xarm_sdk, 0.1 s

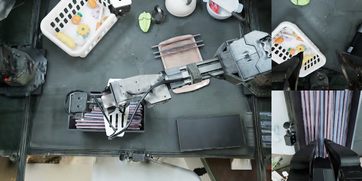R -185 66 176, -9 15 -98, 100 -1 -9, 12. L 116 65 280, 1 0 -100, -96 -27 -1, 61. Camera -250 -8 838, 21 3 -98, 1 -100 -3
right.set_servo_cartesian([-185.0, 66.4, 176.2, -174.5, -8.3, 88.9])
right.set_gripper_position(169)
left.set_servo_cartesian([115.7, 64.5, 280.2, -179.6, 0.0, -74.5])
left.set_gripper_position(845)

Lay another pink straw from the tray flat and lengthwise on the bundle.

right.set_servo_cartesian([-182.5, 68.2, 188.2, -174.0, -9.6, 88.4])
right.set_gripper_position(171)
left.set_servo_cartesian([115.7, 64.5, 280.2, -179.5, 0.1, -74.5])
left.set_gripper_position(844)
